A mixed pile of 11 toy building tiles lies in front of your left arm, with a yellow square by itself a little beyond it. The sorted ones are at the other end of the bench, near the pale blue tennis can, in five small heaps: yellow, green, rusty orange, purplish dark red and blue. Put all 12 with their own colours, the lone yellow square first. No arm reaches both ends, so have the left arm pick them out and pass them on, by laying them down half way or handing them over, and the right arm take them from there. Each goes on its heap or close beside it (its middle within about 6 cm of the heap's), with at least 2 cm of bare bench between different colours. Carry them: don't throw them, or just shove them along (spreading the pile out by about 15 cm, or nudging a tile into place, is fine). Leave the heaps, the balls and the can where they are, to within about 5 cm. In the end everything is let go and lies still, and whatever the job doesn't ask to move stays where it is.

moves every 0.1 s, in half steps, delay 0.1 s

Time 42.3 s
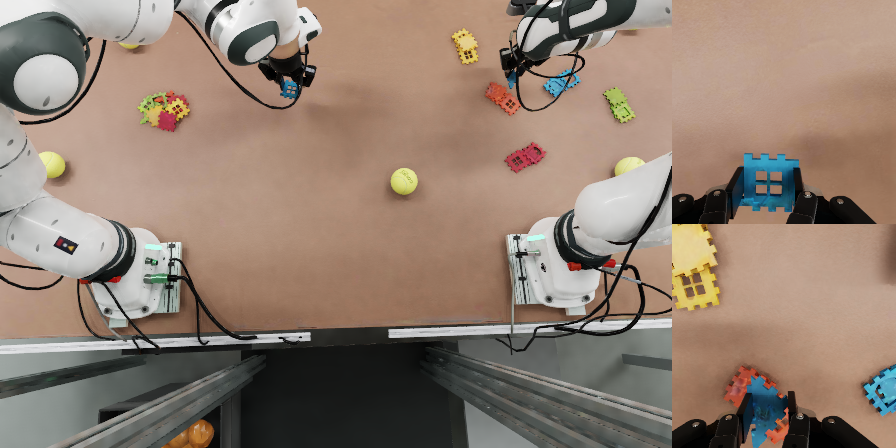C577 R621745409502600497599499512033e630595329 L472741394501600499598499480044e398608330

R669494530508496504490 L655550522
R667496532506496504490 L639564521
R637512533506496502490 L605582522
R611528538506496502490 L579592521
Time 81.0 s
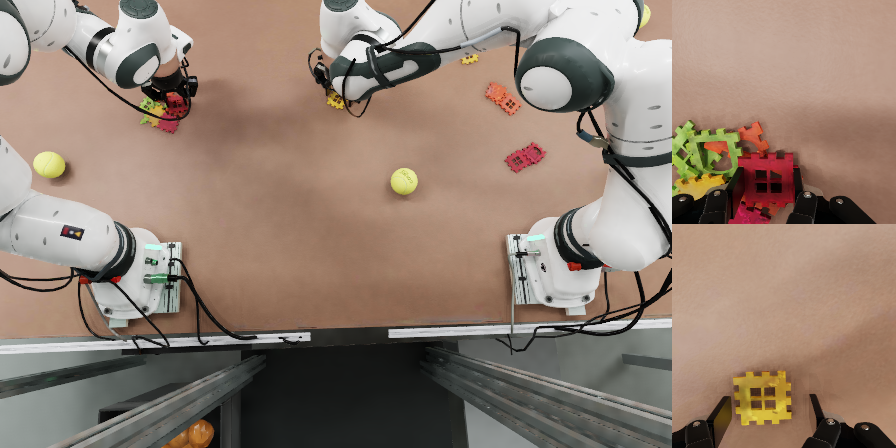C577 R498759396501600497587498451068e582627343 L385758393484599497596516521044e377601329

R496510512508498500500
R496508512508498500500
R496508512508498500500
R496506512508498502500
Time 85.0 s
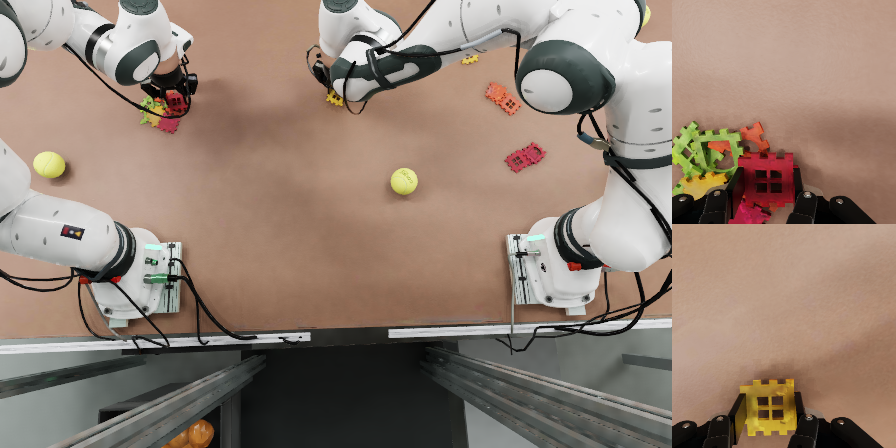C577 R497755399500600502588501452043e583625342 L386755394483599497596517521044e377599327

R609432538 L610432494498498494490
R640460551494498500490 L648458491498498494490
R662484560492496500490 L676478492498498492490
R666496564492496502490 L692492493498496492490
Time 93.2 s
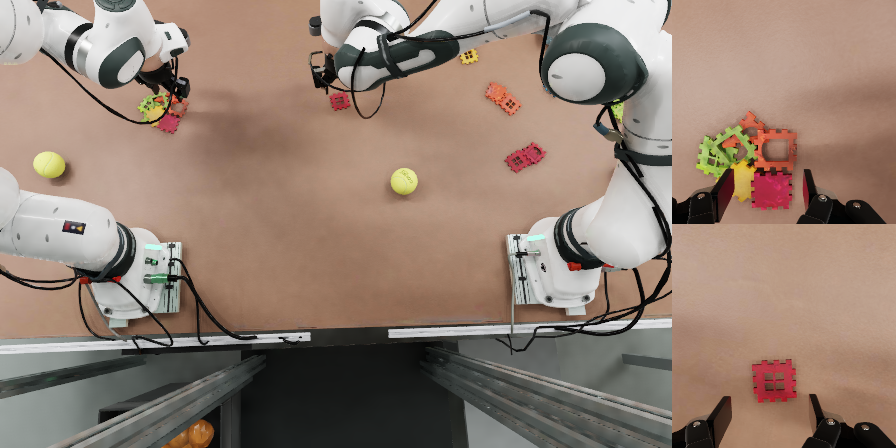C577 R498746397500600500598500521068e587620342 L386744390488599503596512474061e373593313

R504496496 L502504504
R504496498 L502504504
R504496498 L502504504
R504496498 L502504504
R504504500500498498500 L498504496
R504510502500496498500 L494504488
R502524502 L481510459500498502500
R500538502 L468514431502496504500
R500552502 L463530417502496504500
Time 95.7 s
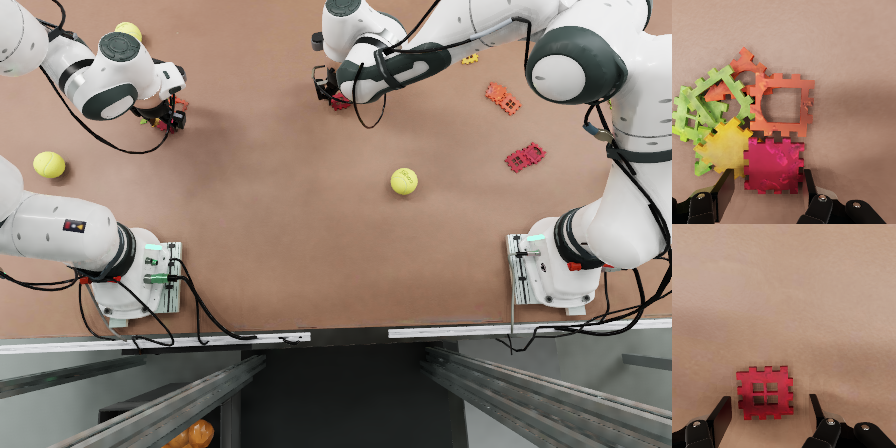C577 R499759396501600499597499523068e585626345 L379759376485599503596515477061e371596321

R492512508 L508504504
R494506504 L506504502
R496500502 L504502500
hold
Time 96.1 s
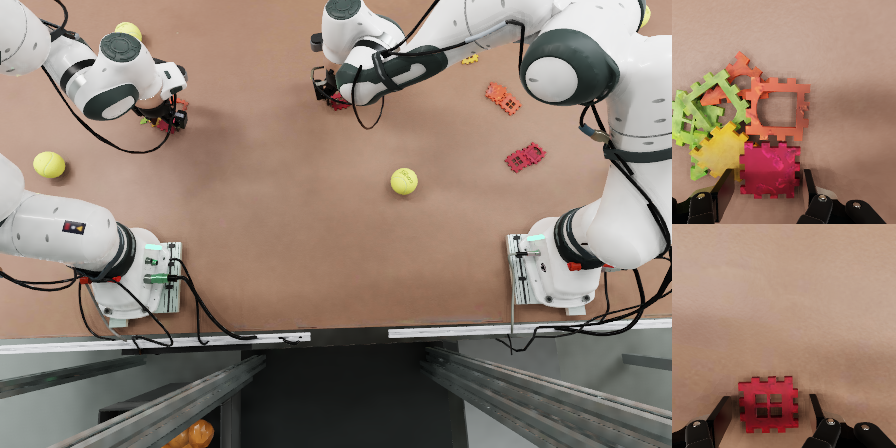C577 R498761397500600500597500523068e584628346 L380759377485599504596515476061e372596322

R502496500
R504496498
R504498498
R504498498
R504498498
R504498498
R504498498
R504498498
R504498498498498498460 L498498500500500500460
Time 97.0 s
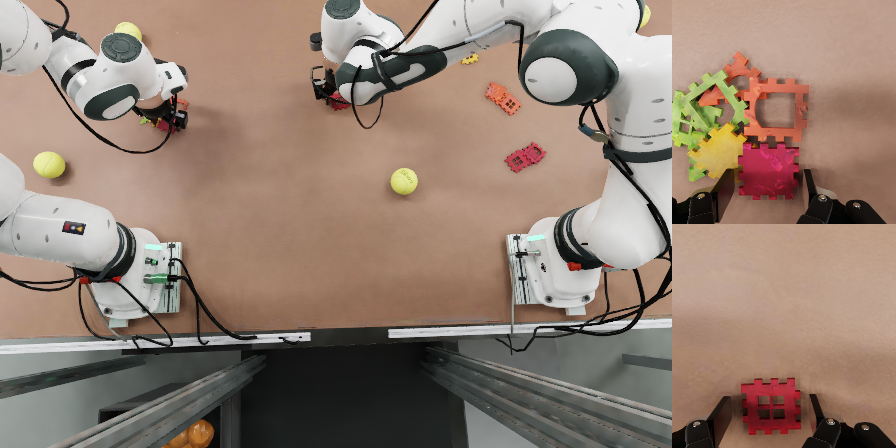C577 R498760397499600500597500523068e584628346 L380759377485599504596515476061e372597322

R504498498498498498460 L498498500500500500460
R504498498498498498460 L498498500500500500460
R504498498498498498460 L498500498500500500460
R504498498500498498460 L498500498500500500460
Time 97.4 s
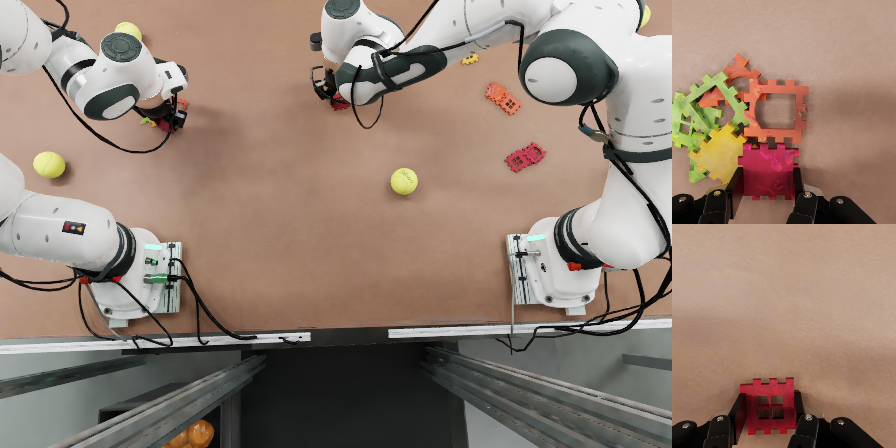C577 R498760397500600500597500523043e584628346 L380759377486599504596515476044e372596322

R502498498500498500460 L498500498500500500460
R502498498500498500460
hold
hold
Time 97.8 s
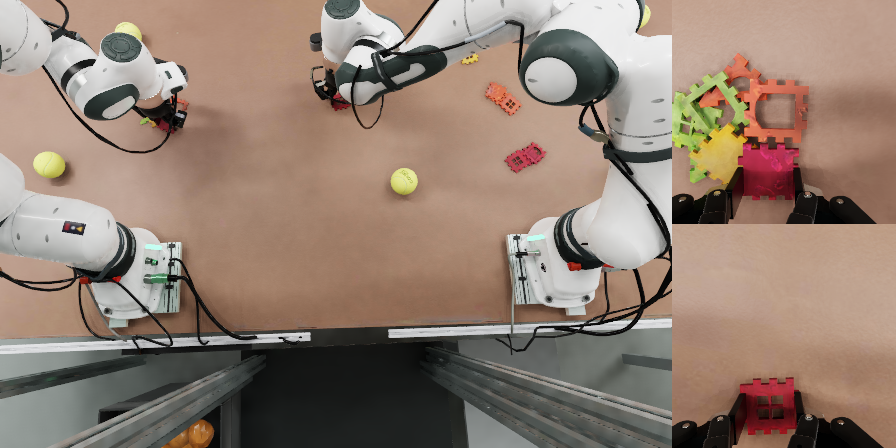C577 R498760397500600500597500524043e584628346 L380759377486599504596515476044e372596322

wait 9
R502492498 L500492498
R500482498 L500484498
R506450498 L502452498
R514420495 L506422498
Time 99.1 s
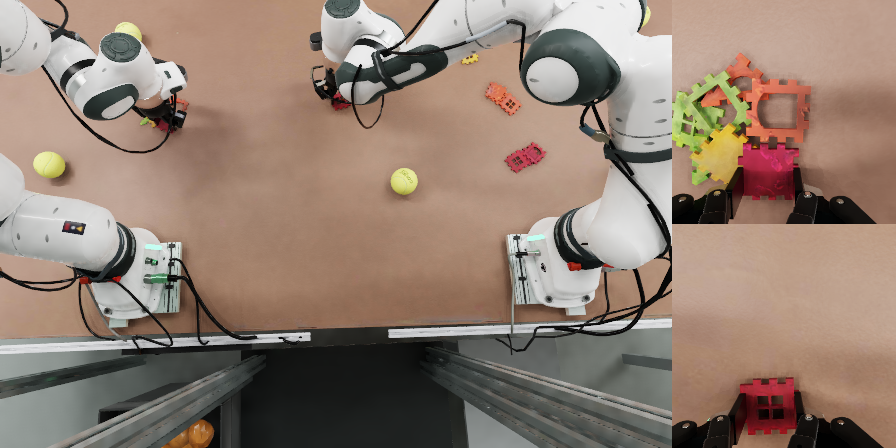C577 R498758397500600501597500524043e585625345 L380759377486599504596515477044e372596320

R549410484 L528408501
R581412473496502500490 L550402500
R628440459492502500490 L594426503498502500490
R662466446490502502490 L630452507
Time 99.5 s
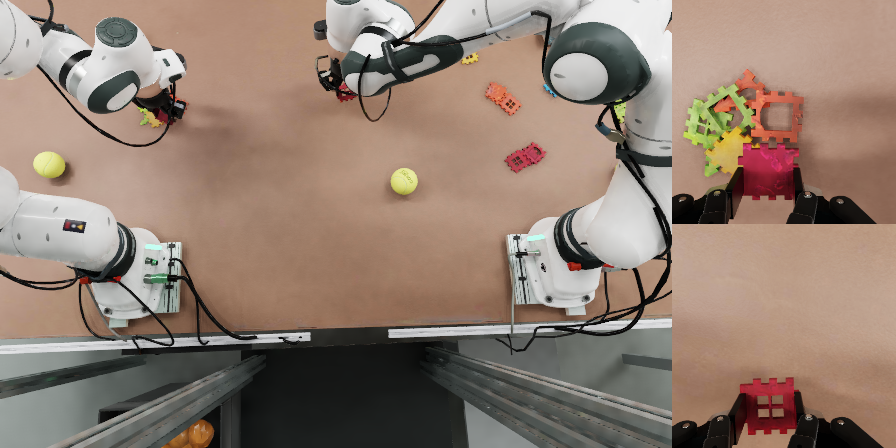C577 R506746396502600502597498525043e591616341 L385748379486599505596515478044e373593312

R680486439488504502490 L664476512496504496490
R684494437488504506490 L685490523494502496490
R682494437488504506490 L695498529494500494490
R678492438488504506490 L699508533490498492490
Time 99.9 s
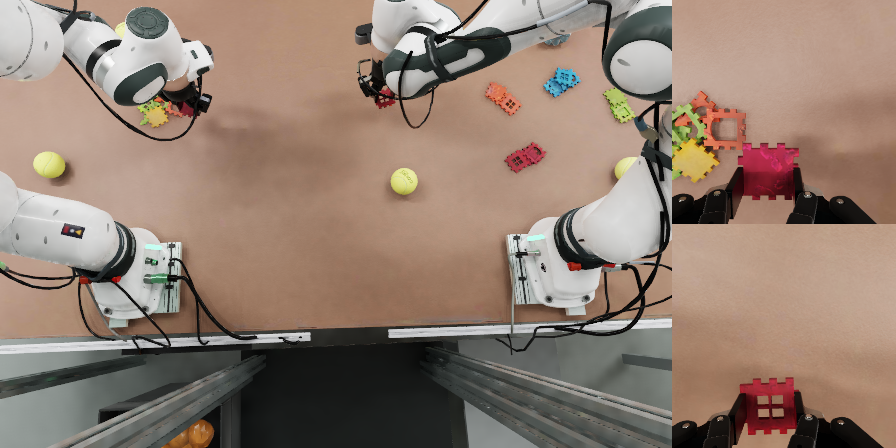C577 R534746388504600495597497525043e604604334 L407743381487599507596514476044e377592310

R674488442488504506490 L701514533490498490490
R670486446488504506490 L703518533488498490490
R666486448490504506490 L703518531488498490490
R666486452490504506490 L705516529488498490490
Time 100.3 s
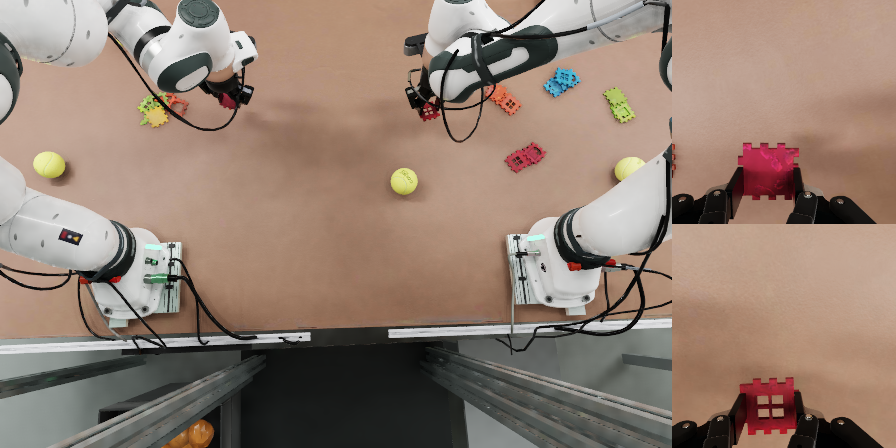C577 R563746380506599486597498525043e614596326 L433743387492599506597509476044e384597318

R664486454492506506490 L707514530488498490490
R666486456494506506490 L709514528488498492490
R668486460494506506490 L709514526488498492490
R668484460496504506490 L711514524488498492490
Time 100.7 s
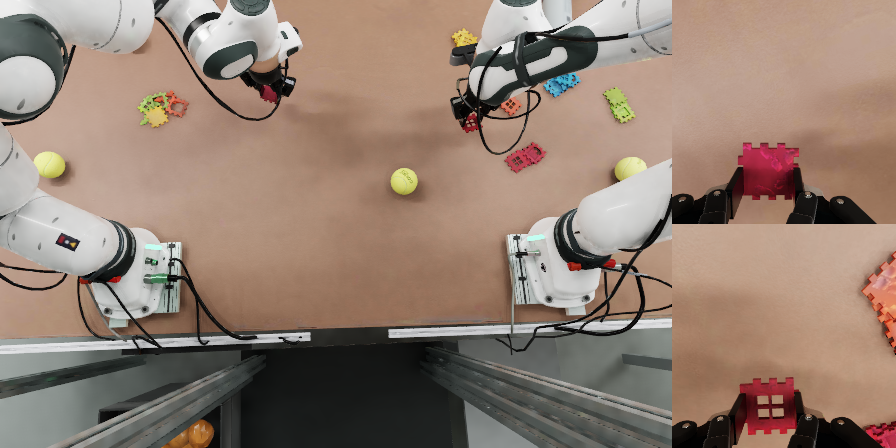C577 R590746371506598479597500524043e622591316 L460743392496600505597505475044e393604327

R661486462498504504490 L707518522488498494490
R657486462498504504490 L703524519488498494490
R629498471 L676542514488498496490
R607512480 L648560509488498498490
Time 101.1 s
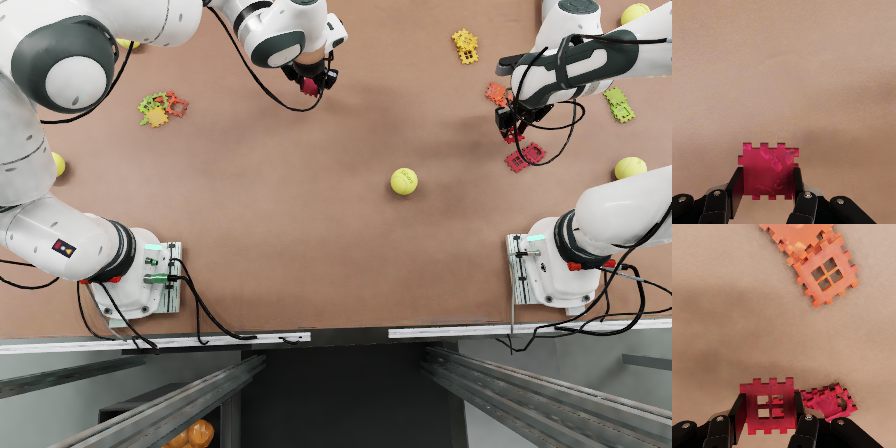C577 R615746364504597475598502522043e627589309 L485744397499600505597502476044e403615335

R566528496 L604572502490498498490
R536542509506500502490 L570578499490498500490
R511544518506500502490 L544566494492498500490
R501546522 L532552493
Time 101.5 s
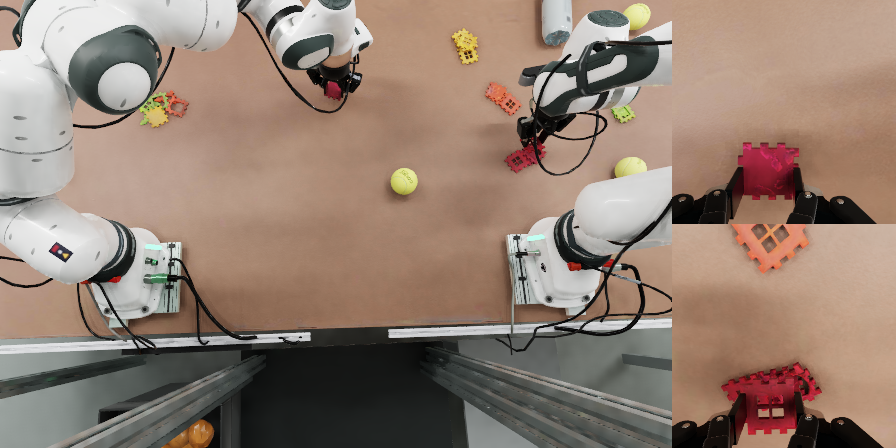C577 R623749360504597475598502522043e629589308 L494753398500600502597501476044e410624339

R499538526 L528532491
R501530526 L530518491
R501520528 L530510489
R501512532 L530508487
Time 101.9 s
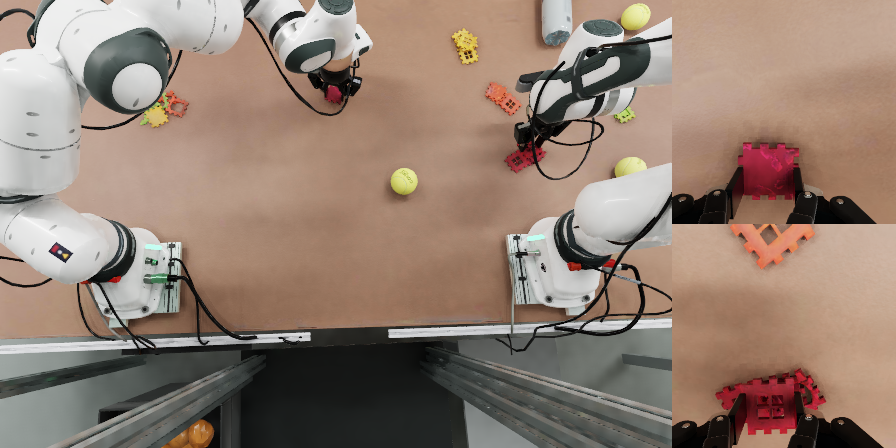C577 R623754359504597475597502522043e629590314 L494758398499600501597501477044e412628341

R501508534 L528508487
R501506534 L528508487
R501506530 L528508487
R501508520 L528508487
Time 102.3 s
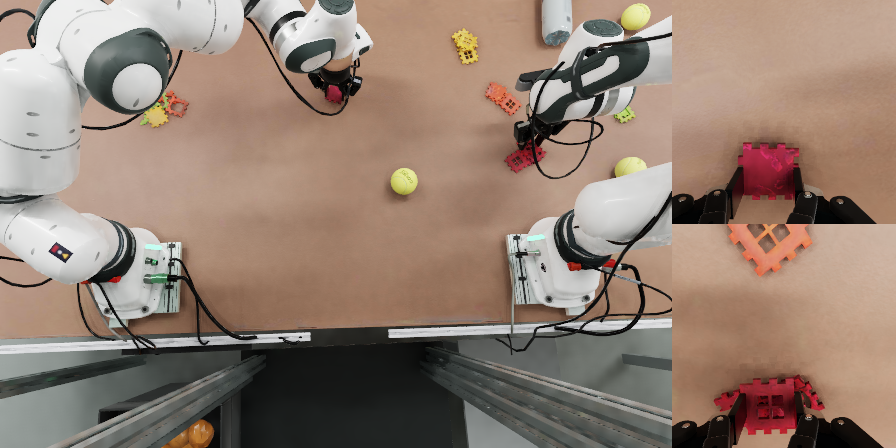C577 R623754362503597477598502522043e629590315 L495758398499600501597501477044e412628341

R500506512 L526508487
R500504504 L518506491
L510504494
hold
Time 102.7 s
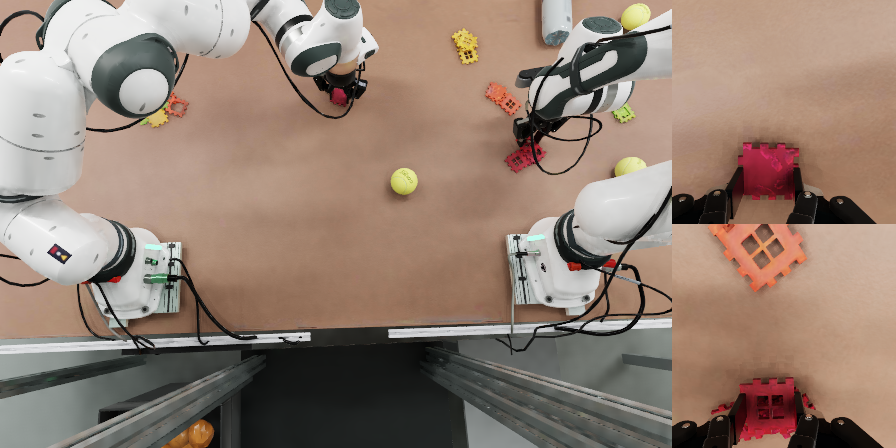C577 R623755363503597476598502522043e629591318 L499759397500600501597500476044e414629341

R500496498 L496498500
R500496498 L494496500
R500496498 L494496498
R500496498 L496496496
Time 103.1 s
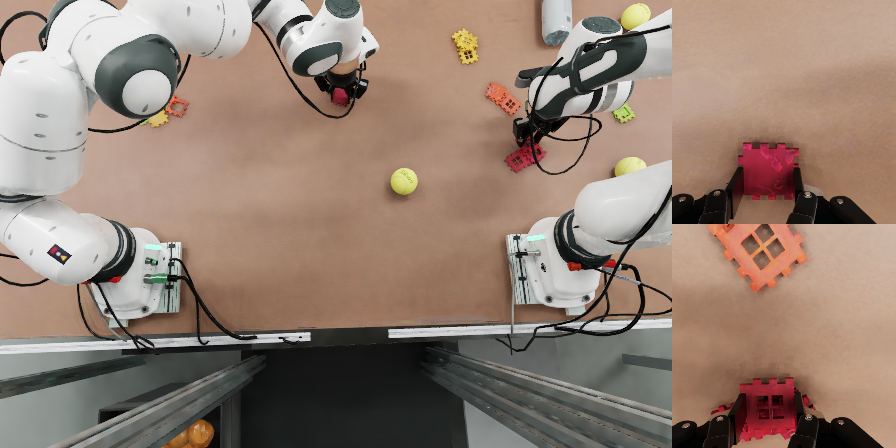C577 R623755363503597476598502522043e629591318 L499759397500600500597500478044e414630341

R500496498 L496496496
R500496498 L496496498
R500496498 L498496498
R500496498 L498496498
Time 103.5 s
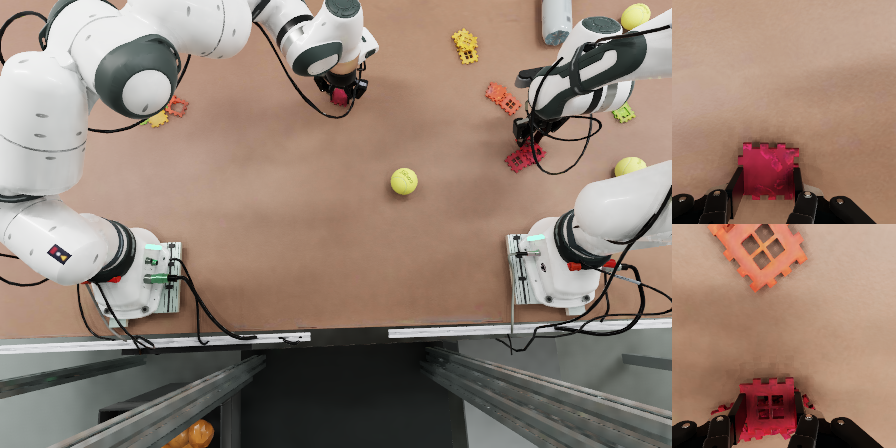C577 R623755363503597476598502522043e629591318 L498759397500600500597500477044e414630341

R500496498 L498496498
R500496498502500500525 L498496498500502500517
R500496498500500500525 L498496498500500500517
R500496498500500500525 L498496498500500500517
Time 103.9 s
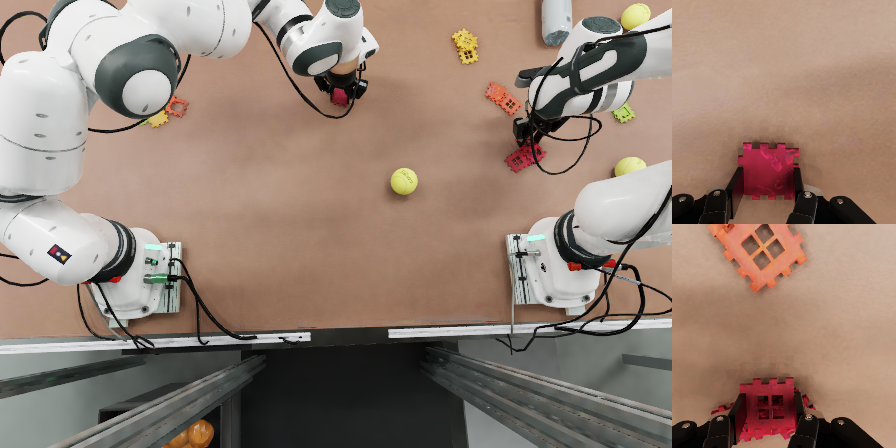C577 R623755364503597477598502522049e629591318 L498759397500600500597500476050e414630341

R500498496500500500519 L498496498500500500511
R500490494500500500507 L498490498
R500482494 L498484498
R494452496 L494454498
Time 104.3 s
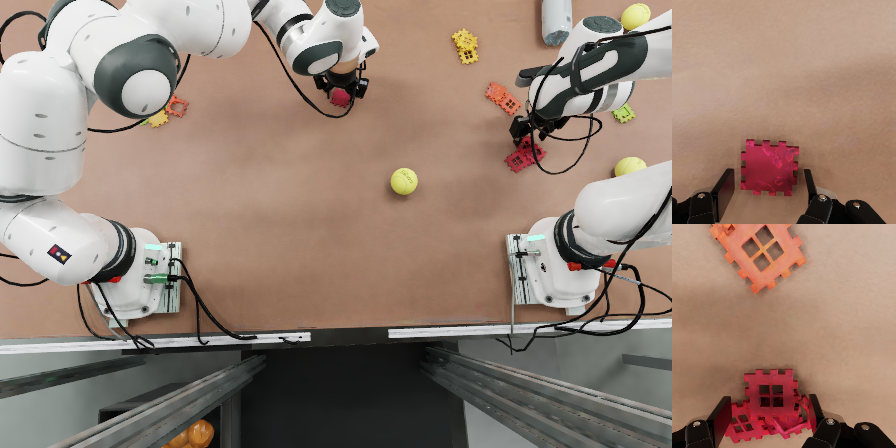C577 R623755364503597477598502522068e629590315 L498758397500600500597500476061e414629341

R488426498 L488426496
R458424504 L460406493500496500500
R423432513502502500500 L430398487502494500500
R373456523502506502500 L381424480502488500500
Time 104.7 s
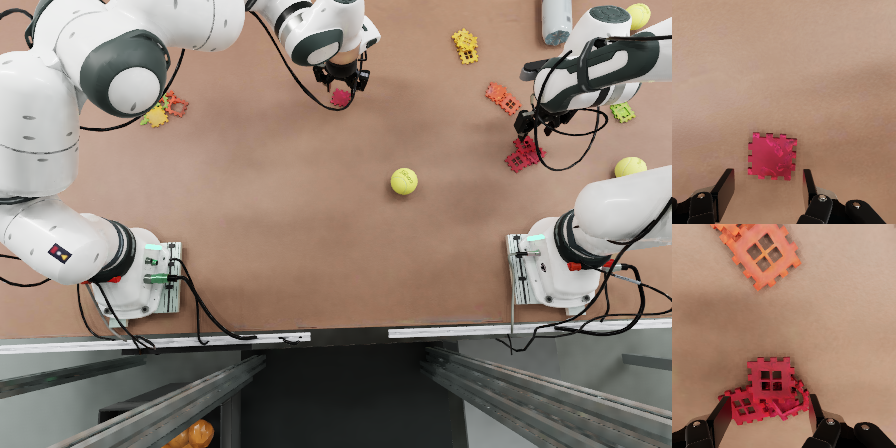C577 R622746365504598478597501523068e628589308 L497747398500600500598500478061e410623338

R335478532502512500500 L341454472502484502500
R310492539500516502500 L313480465504476500500
R298502545500520502500 L305496463506470498500
R294510547500524504500 L303502463508464498500
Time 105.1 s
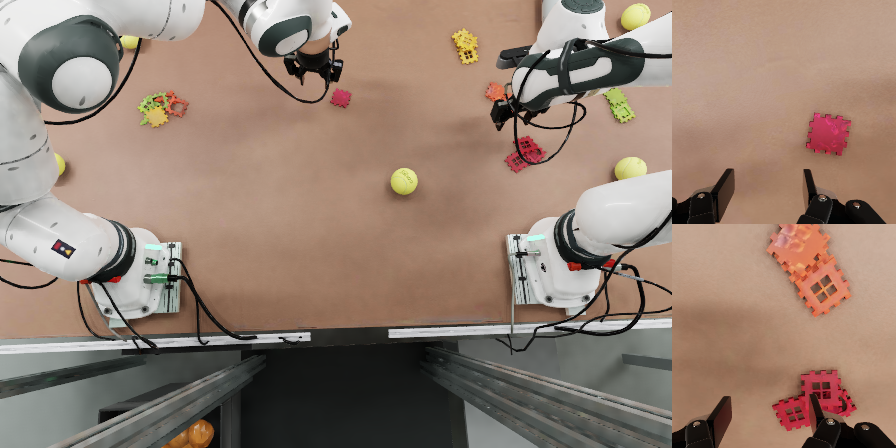C577 R604741369505599484598499520068e626588304 L478741397499600500599501485061e401611333

R292518548500528504500 L303500463510460500500
R290524548502532504500 L307496463512456500500
R290526550504534504500 L311492463514454499500
R292528552504534502500 L315490465514454499500
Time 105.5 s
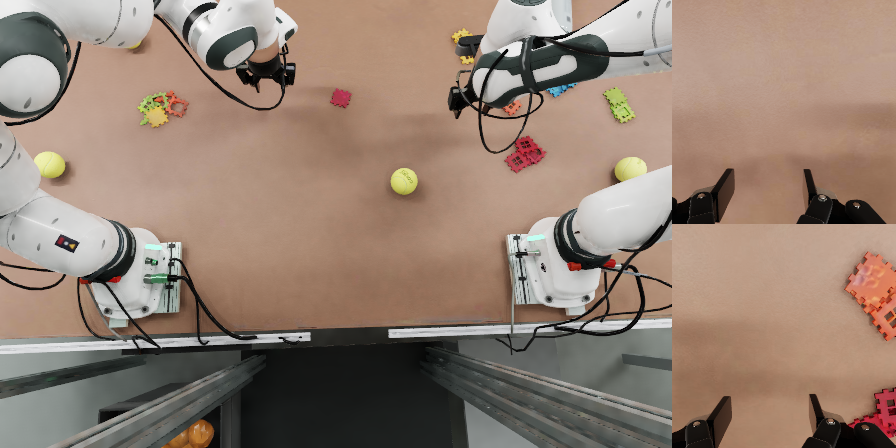C577 R577739376503599489600498508068e621590311 L449742393497600502600503503061e390601325

R292530552506532502500 L315488465514454497500
R292530554506532502500 L317488467512454496500
R292532554506532502500 L319486467514454497500
R292534554504530502500 L321488469514456499500
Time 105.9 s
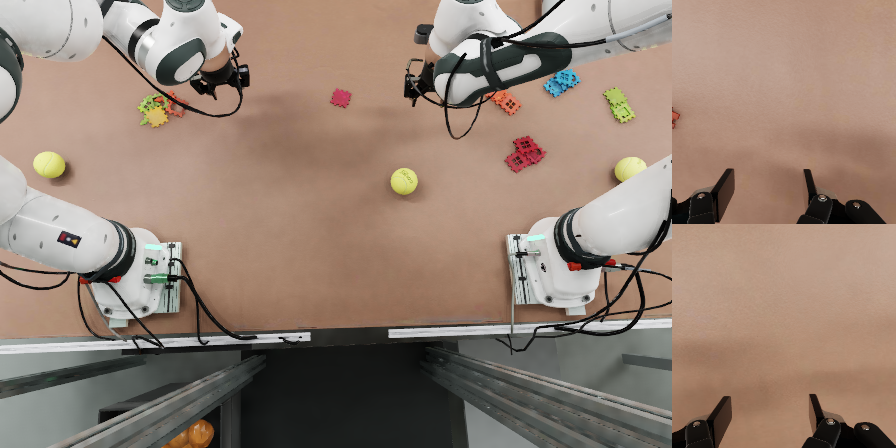C577 R546739383500600497600499492068e612596324 L418742389495600505596503526061e380594315

R296538555502526500500 L323490470514458499500
R302544555500522498500 L325494472514464499500
R306552555498520496500 L327500474514468501500
R328556550498516496500 L349504478512476500500
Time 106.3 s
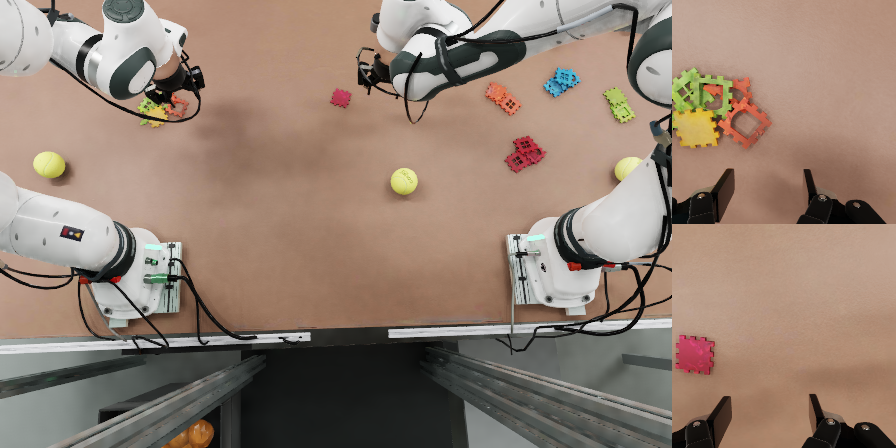C577 R519739390498600501598502483068e601605333 L391743385494600507589502545061e373591308

R348560545496514496500 L373504481510482500500
R393558534496512494500 L418502489510490498500
R429552525496510494500 L452498494508498498500
R459544517496508494500 L480494499508502500500
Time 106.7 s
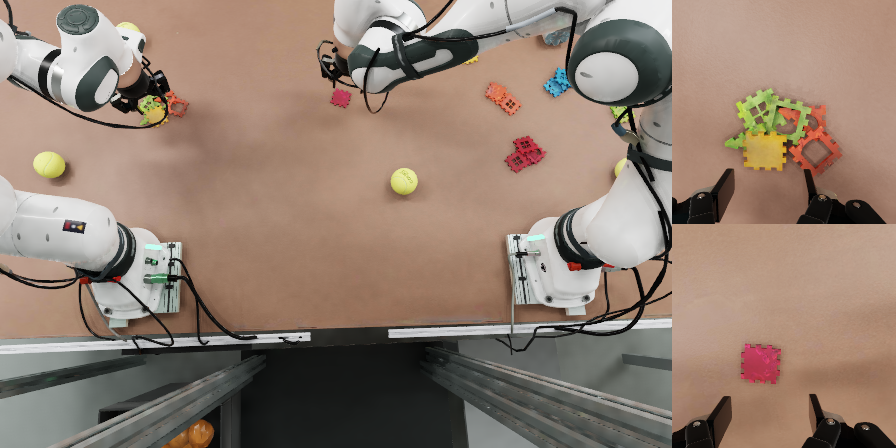C577 R501742395498600502598503479068e592614339 L374745383493599508585502553061e369591306

R478536507496506494500 L494492502508504500500
R488532502496506494500 L500490504508504500500
R490532498496506494500 L500490504508502500500
R492532496496506494500 L500490504508502500500
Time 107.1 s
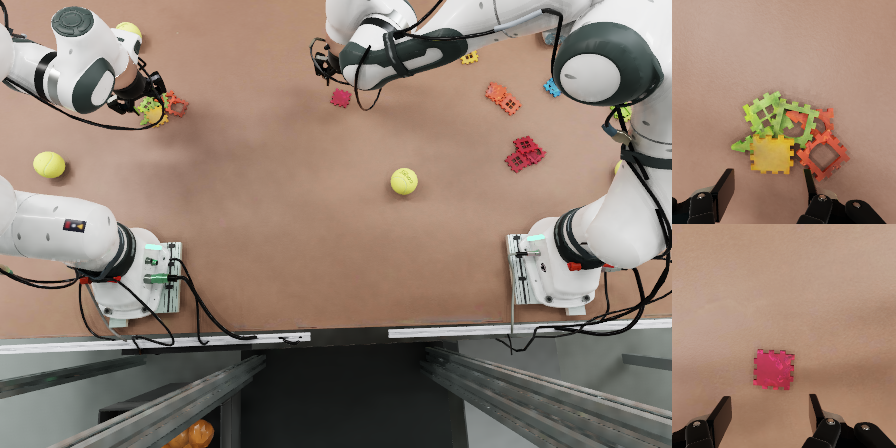C577 R499742397498600502598503479068e589617340 L373745383493599508585502553061e368591306

R492534496496506494500 L500490504508502500500
R490532498496504496500 L498492502506500500500
R490524500 L498492498
R494514502 L498494498
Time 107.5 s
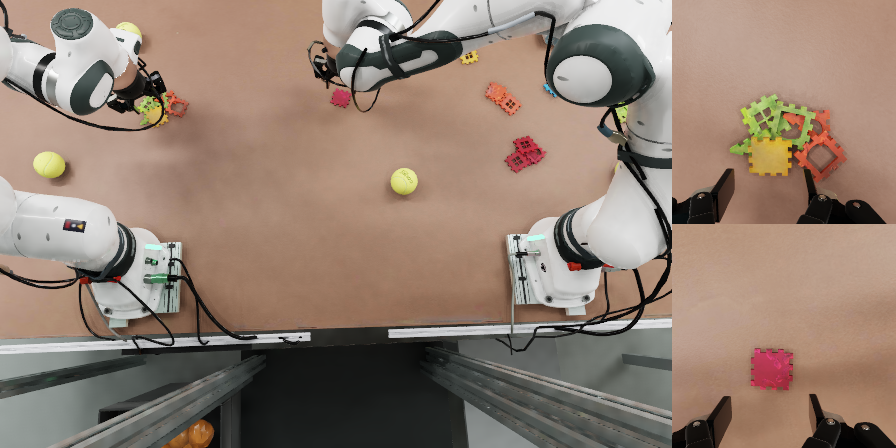C577 R499746396500600500597500477068e588619341 L373744383493599511586501551061e368590305

R498504504
R502496502
R504492500
R504492498
